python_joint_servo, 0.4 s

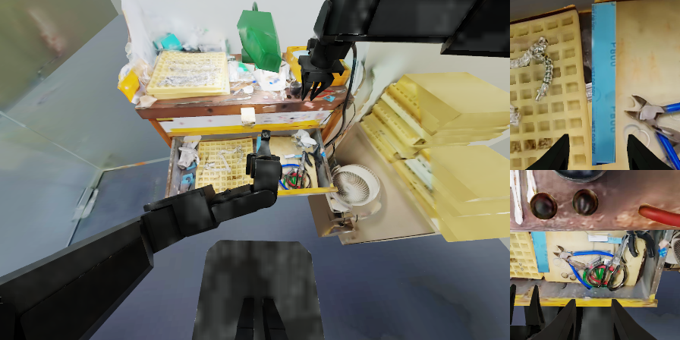R joints -98 26 102 -85 -113 -52 69, 637 -130 317, 6 5 -100, 7 -100 -5, 24. L joints 30 -8 -72 97 -11 68 -89, 520 8 136, 69 7 -72, -1 -100 -10, 40. Torso joints 109. Base. Camera 219 21 568, 52 1 -85, 2 -100 0
right.servo_j([-1.715, 0.459, 1.788, -1.490, -1.977, -0.911, 1.209])
right.gripper.move(0.024)
left.servo_j([0.517, -0.133, -1.249, 1.701, -0.184, 1.190, -1.546])
left.gripper.move(0.040)
torso.move(0.109)
base.move(0.000, 0.000, 0.000)

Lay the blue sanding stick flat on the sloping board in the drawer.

right.servo_j([-1.721, 0.483, 1.783, -1.550, -1.986, -0.946, 1.200])
right.gripper.move(0.023)
left.servo_j([0.476, -0.108, -1.207, 1.707, -0.192, 1.171, -1.533])
left.gripper.move(0.041)
